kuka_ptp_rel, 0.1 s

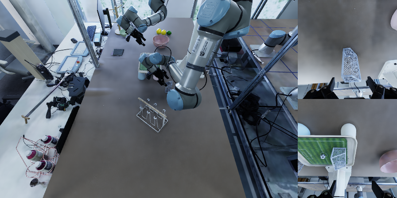R joints 48 -27 69 -151 148 13, 465 -118 225, -70 1 -71, -2 -100 0, 88. L joints -35 -115 -106 -45 -143 -23, 249 301 115, -68 15 -71, -21 -98 0, 88. Camera 376 1125 1004, 3 -58 -81, -100 -4 -1

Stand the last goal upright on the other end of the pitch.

L: PTP_REL {A1 1.11, A2 -1.21, A3 -0.14, A4 1.10, A5 2.74, A6 1.78}
